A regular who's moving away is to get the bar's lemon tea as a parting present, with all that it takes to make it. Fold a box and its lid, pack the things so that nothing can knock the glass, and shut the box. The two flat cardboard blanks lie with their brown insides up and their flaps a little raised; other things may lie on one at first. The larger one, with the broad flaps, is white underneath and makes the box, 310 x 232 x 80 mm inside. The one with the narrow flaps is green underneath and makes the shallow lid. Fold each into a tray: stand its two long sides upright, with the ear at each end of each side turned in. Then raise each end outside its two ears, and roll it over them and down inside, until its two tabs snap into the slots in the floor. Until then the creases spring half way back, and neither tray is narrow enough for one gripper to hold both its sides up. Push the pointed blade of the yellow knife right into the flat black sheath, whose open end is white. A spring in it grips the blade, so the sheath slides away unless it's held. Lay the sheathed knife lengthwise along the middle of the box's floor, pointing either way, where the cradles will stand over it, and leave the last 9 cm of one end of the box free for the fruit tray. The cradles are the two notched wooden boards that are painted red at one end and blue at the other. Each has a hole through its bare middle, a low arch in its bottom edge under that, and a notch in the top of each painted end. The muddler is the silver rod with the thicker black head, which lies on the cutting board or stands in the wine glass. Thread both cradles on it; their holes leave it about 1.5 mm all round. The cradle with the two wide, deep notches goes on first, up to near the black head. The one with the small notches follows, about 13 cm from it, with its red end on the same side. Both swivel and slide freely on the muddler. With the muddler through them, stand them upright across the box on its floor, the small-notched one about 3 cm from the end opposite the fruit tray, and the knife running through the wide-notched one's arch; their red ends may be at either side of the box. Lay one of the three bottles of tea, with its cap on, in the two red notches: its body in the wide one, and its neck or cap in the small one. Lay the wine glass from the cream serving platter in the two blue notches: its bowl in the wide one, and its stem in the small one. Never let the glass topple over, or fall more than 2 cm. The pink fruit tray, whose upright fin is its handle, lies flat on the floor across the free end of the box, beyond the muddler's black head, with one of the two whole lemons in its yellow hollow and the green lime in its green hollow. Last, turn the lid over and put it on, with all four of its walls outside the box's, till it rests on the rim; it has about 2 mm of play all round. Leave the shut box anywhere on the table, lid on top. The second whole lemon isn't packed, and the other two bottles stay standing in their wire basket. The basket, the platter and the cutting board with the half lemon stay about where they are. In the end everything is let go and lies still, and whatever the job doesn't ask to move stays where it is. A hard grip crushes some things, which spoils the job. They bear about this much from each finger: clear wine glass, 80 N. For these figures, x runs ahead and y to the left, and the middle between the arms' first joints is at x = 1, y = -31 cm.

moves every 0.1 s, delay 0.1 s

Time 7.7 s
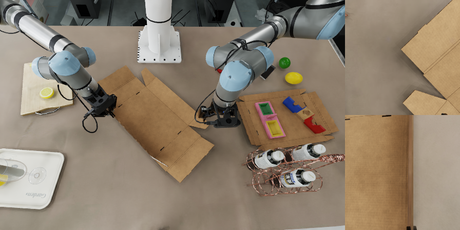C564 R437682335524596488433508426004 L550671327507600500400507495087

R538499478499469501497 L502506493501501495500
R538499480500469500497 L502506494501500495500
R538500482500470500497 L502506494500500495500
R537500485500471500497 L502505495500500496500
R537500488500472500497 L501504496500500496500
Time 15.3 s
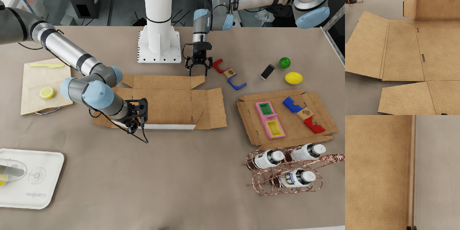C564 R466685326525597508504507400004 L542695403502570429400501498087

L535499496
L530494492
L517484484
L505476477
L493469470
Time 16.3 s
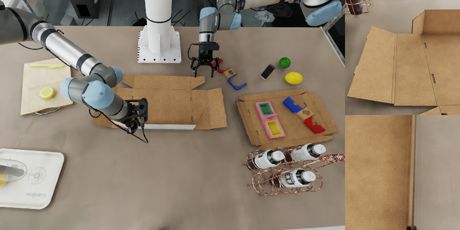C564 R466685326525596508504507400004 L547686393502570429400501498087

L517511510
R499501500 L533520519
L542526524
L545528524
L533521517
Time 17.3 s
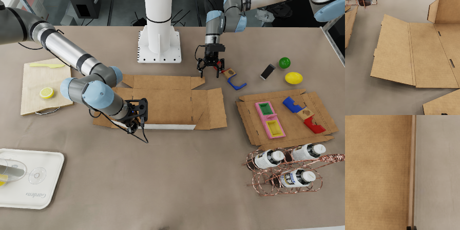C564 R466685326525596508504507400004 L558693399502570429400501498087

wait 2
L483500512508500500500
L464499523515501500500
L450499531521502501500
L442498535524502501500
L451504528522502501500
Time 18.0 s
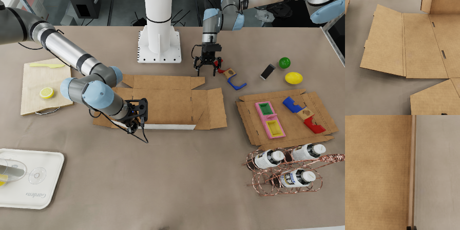C564 R466685326525596508504507400004 L551694404502577436400501498087

L462510520519502501500
L478517508514501501500
L491521498511500500500
L498518489506500500500
L500513484503500500500
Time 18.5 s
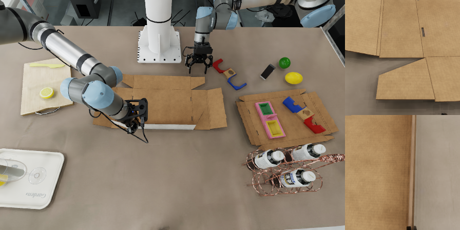C564 R466685326525596508504507400004 L542698409500587451400500500087

L500503481498500500500
R499500500 L500495481494500500500
L500485479487500500500
L499478477480500500500
L499474475476500500500
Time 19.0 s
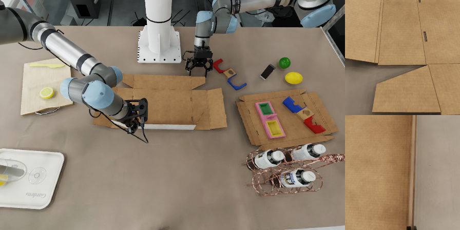C564 R466685326525596508504507400004 L542699404501586449400501500087

L499473475474500500500
L500478480478500500500
L500486486484500500500
R499501500 L502499499491500500500
L504510510496500500500
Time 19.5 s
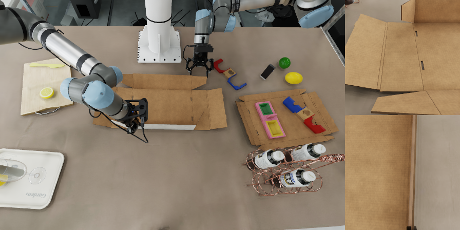C564 R466685326525596508504507400004 L542692397501572430400501500087

L510514515
L515514517
L525510511
L534507504
L535501498
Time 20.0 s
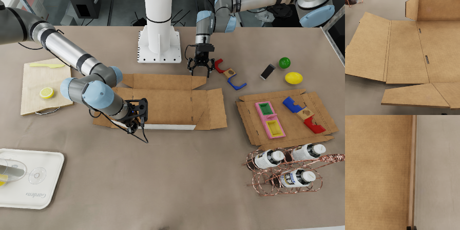C564 R466685326525596508504507400004 L547695401501570429400501500087

L533497493
L520487486
L508478479
L494469471
L484463466
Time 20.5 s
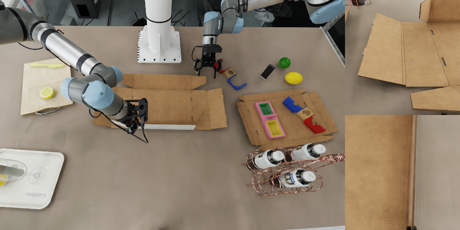C564 R466685326525596508504507400004 L553694398501570429400501500087

L476468469
L471474475
L481486486
L493496497
R499500500 L514509509
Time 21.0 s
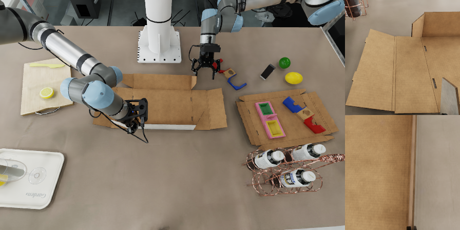C564 R466685326525596508504507400004 L548686390501570429400501500087

L531519518
L541525522
L546528524
L533521517
L520514510
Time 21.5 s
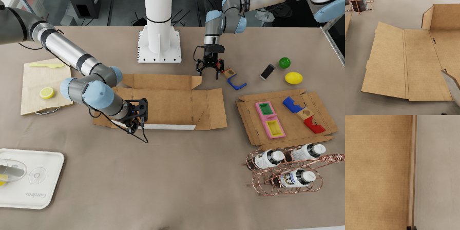C564 R466685326525596508504507400004 L556691395501570429400501500087

L509508504
L503504502
L501502501
hold
hold
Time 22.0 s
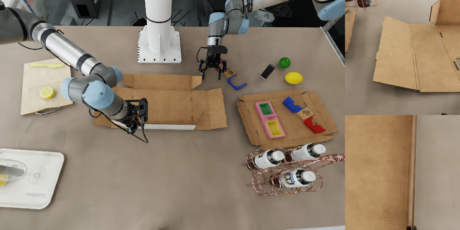C564 R466685326525596508504507400004 L560694396501570429400501500087

R499501500
L497504498503513500500
L494509497505525500500
L492513495508538500500
L491515493508546500500
L491513493507546500500
L492510493506544501500
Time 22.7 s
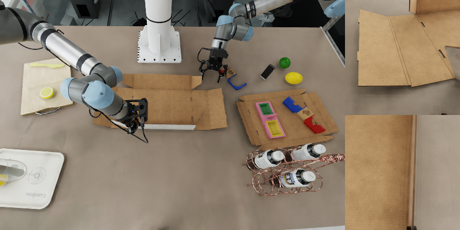C564 R466685326525596508504507400004 L558697396483575436403500526087

L495505492504536501500
L498502490502529500500
L500500489500523500500
L501499488499519500500
L500498489497515500500
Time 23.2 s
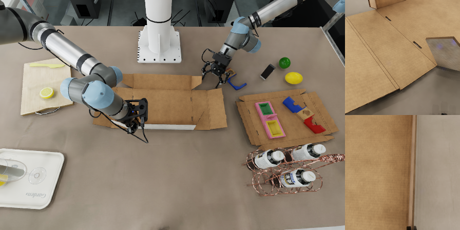C564 R466685326525596508504507400004 L557699393460577450420498560087

L498496490496512500500
L494491491492508499500
L491486492487505498500
L486485493486503498500
L482485495486503498500
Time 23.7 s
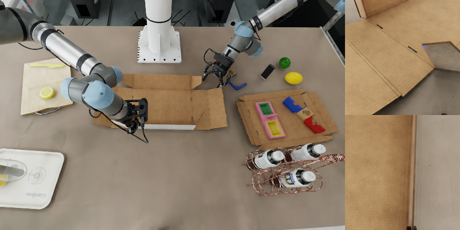C564 R466685326525596508504507400004 L556698390456574448427504568087

L472490499491504499500
L464496501496505500500
L457501503500506501500
L453504504502507502500
L457505504503505503500
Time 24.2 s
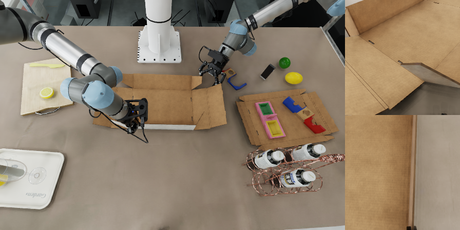C564 R466685326525596508504507400004 L548696390455570445429509570087

L462504503504504504500
L474500500505499505500
L485496498506495506500
L495490494507488508500
L501484491508482510500
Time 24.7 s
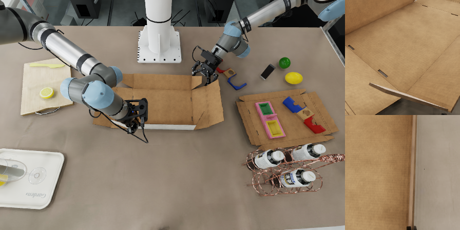C564 R466685326525596508504507400004 L539697391451571449430503572087

L503480488508477510500
L506480486506474509500
L506482485504472506500
L505485486502471503500
L505488487499471499500
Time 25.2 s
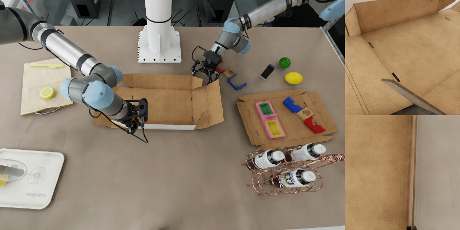C564 R466685326525596508504507400004 L540692388457571444416491553087

L504490488498472495500
L503491488496474493500
L503493489496477491500
L501495491497484492500
L500496494498491494500
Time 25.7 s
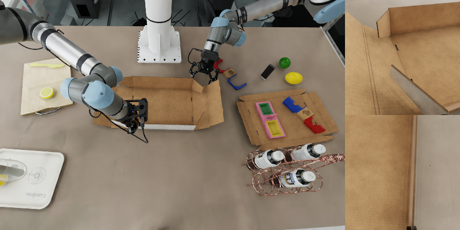C564 R466685326525596508504507400004 L541690384478571433404497528087

L499497496499496496500
L498498498
L498498499
L498498499
L498498499
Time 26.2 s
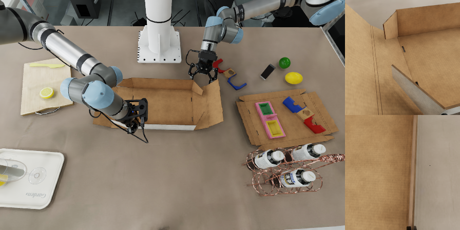C564 R466685326525596508504507400004 L542690383485571431402502522087

L499498499
hold
hold
hold
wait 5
L499496500497500489500
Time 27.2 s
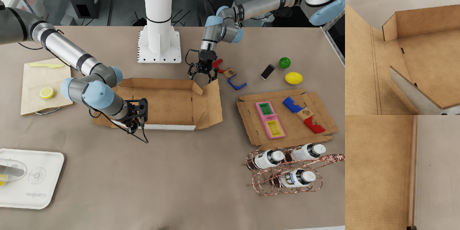C564 R466685326525596508504507400004 L541689383485571431402501522087

L496490500495500478500
L492486500493500470500
L488483501492500466500
L483483500492502466500
L478483499493504468500
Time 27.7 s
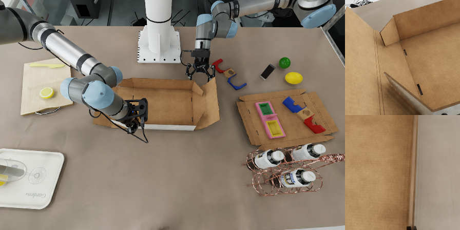C564 R466685326525596508504507400004 L540687383501569427405524521087

L472485498495506471500
L468487498497508474500
L474491499499507482500
L480495499501506489500
L488498500501504495500
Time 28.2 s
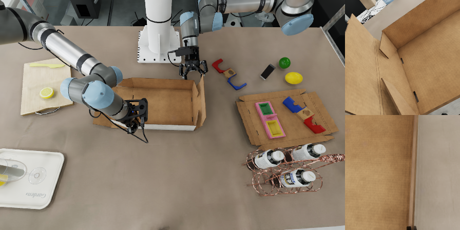C564 R466685326525596508504507400004 L533683382516563424417550524087

L493499501501502498500
L496500501
L497500501
L498500501
hold
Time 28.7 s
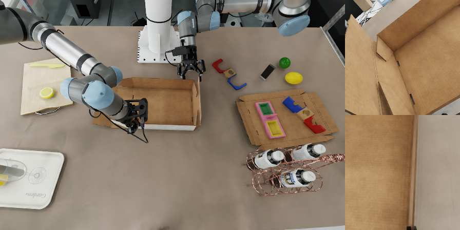C564 R466685326525596508504507400004 L531682382516563424419553527087

hold
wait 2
L485501497509504497500
L470502494518508495500
L458503495526507496500
L451503496531504497500
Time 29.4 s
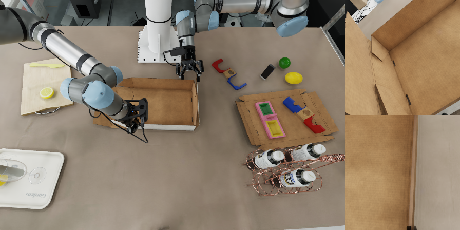C564 R466685326525596508504507400004 L526683382515569429422552534087

R499501501 L455505499531500501500
L462506502530496503500
L473508503530494503500
L482510504530494502500
L491513504530496499500
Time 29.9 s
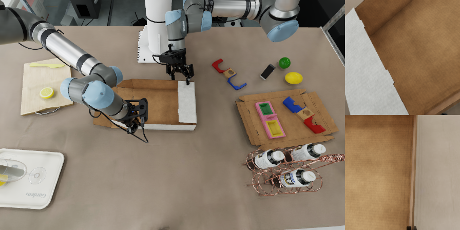C564 R466685326525596508504507400004 L515685382515588455421538548087

L496515503530499496500
R499502500 L501518503528500496500
R499502500 L504520502526501496500
R499502500 L507519502521502501500
R499502500 L510517502517502505500
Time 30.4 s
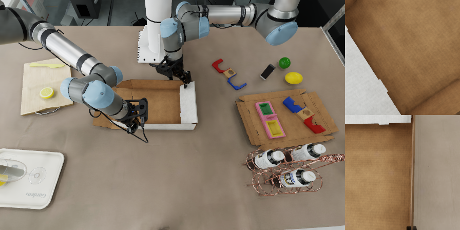C564 R466685326525596508504507400004 L514690383519596481421527555087

R499502500 L511512502513506507500
R498502500 L513509502511509508500
R498502500 L514507503510518502500
R498502500 L514505504511527496500
R498502500 L518503505513542491500
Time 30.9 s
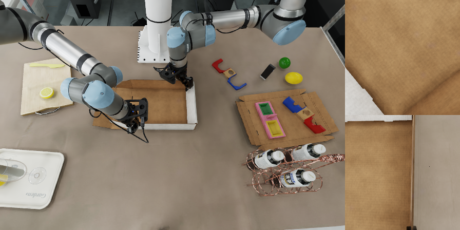C564 R466685326525596508504507400004 L517694385513599494425514565087

R498502500 L522503506515555488500
R498502500 L527500503515568492500
R498502500 L530498500515576496500
R498502500 L532495497515579501500
R498502500 L534493495515580504500
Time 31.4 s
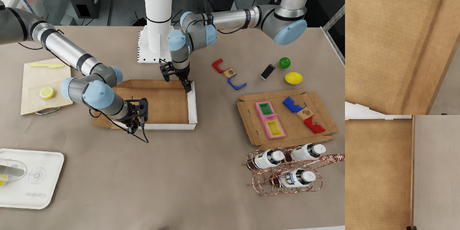C564 R466685326525596508504507400004 L523695386519598499475506597087

R498502500 L533493493513579506500
R498501500 L532494491512578507500
R498501500 L529498486509578510500
R498501500 L527501480508578513500
R498501500 L523504475506576514500
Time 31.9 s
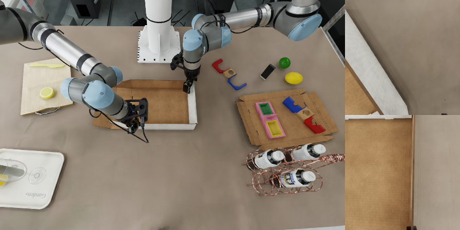C564 R466685326525596508504507400004 L532693384512599499555494583087

R498501500 L520506471505575514500
R498501500 L516507471503568509500
R498501500 L513507471501562505500
R498501500 L510505476500549502500
R498501500 L507504480499539500500
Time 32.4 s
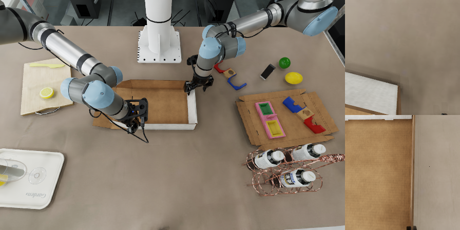C564 R466685326525596508504507400004 L537695377500600501597500524087

R498501500 L504502487499524499500
R498501500 L502500492500512499500
R498501500 L502500495500505499500
R498501500 L502500497
R498501500 L502500498
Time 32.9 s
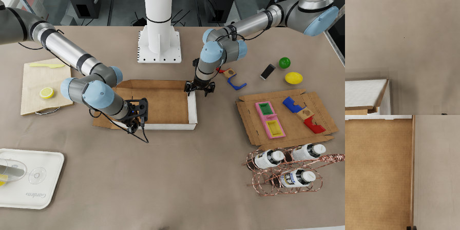C564 R466685326525596508504507400004 L538696373500600500600500499087

R498501500 L502500498
R498501500 L502500498
R498501500 L502500498
R498501500 L502500498
R498501500 L502500499
R498501500
R498501500
R498501500500501500540 L493497501500499500460
R498501500500501500540 L485495502500498500460
R494501500499501500540 L481494502500498500460
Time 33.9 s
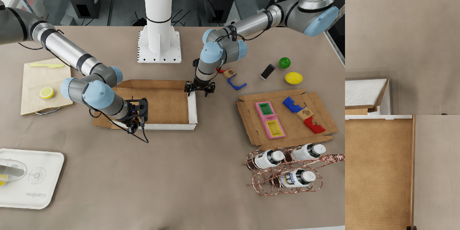C564 R466685326525596508504507400004 L538696373501600500600499499087

R490502501499501501540 L477493503
R473502503497501503540 L479494504500498501460
R457503506496502504540 L482495504500498501460
R439504508495502506531 L489497503500499501460
R428504510494503507531 L494499502500500500460
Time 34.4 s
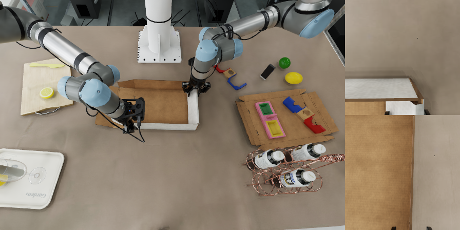C564 R461686327524597506503505400051 L533694373501600500600499501043

R434503511495503507518 L497500502500500500460
R443502512495503506500 L498500502500500500474
R460500523497502504500 L499500502500500500487
R475500533498501503500 L498500501500500500490
R490499549 L498500501500500500490
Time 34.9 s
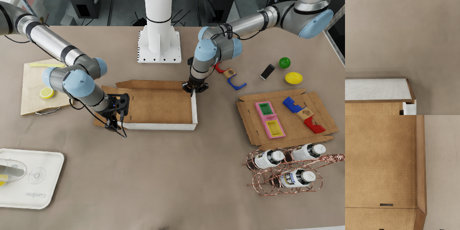C564 R443687332518598500500500400075 L532694373501600500600499501010

R501498560 L498500501500500500490
R506493564 L498500501
R508488564
R504480561
R498473559
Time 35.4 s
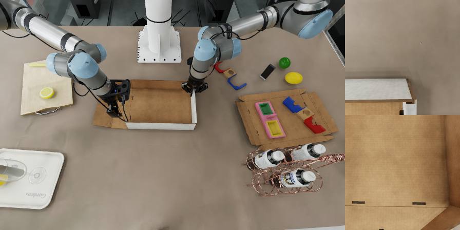C564 R444685350517599500500500400075 L532694374501600500600499501010

R494472564
R490472570
R492483569
R494493566
R496503551
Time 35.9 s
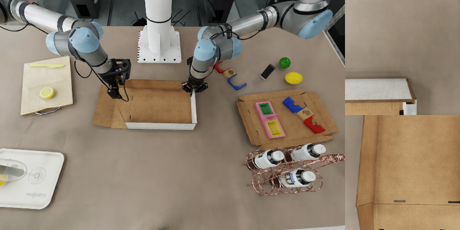C564 R442678370517599500500500400075 L532694374501600500600499501010

R497510537
R498520518
R499529505
R500526490
R499521480
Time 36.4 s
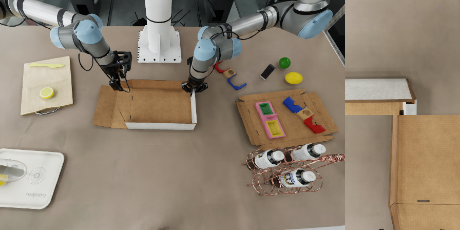C564 R442682378517599500500500400075 L532694374501600500600499501010

R502512466
R503505454
R506500448
R508497445
R507496460
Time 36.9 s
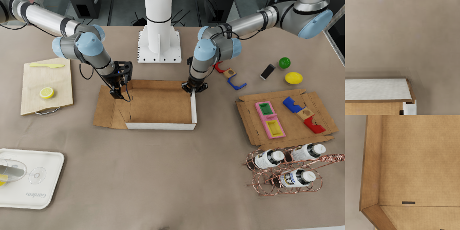C564 R443687368517599500500500400075 L532694374501600500600499501010

R505496475
R503497487
R501498494
R500499496
R499499497
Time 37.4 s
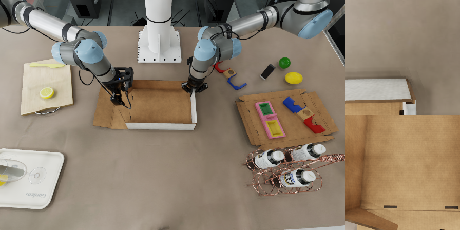C564 R445686361517599500500500400075 L532694374501600500600499501010

R499499498
R499499498
hold
hold
hold
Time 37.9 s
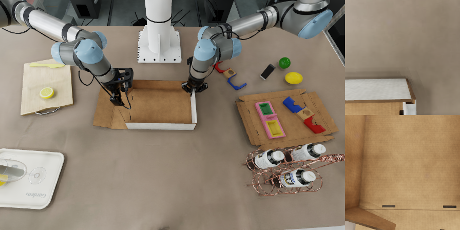C564 R445686360516599500500500400075 L532694374501600500600499501010

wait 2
R478495504500500491500
R455489507501500483500
R428484509500500474500
R408481511500500469500
R402485510500500471500
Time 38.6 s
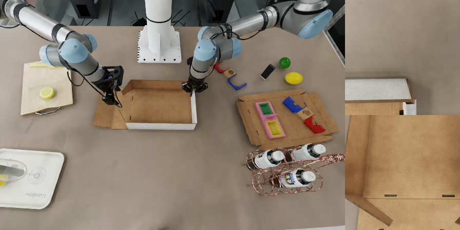C564 R436684361528596500500500400075 L532694374501600500600499501010

R400490509500500474500
R415501506500500481500
R430509504500500487500
R452525503500500492500
R469538502500500495500
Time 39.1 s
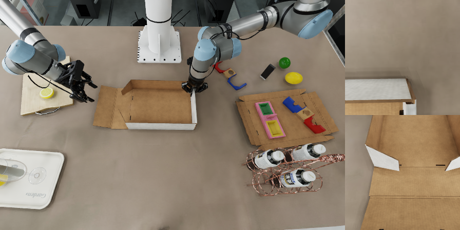C564 R410682363551586500500500400075 L532694374501600500600499501010

R488548501
R502555501
R511544501
R515531501501500500500
R520517501
